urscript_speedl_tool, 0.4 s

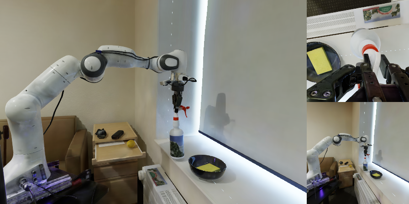R 138 172 981, -6 100 -2, -13 1 99, 21. Camera 479, 0 13 99, 100 -1 0

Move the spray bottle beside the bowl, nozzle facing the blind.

speedl(in_tool([-0.009, -0.024, 0.009, 0.05, -0.02, -0.59]), a=5)
rq_move(254)
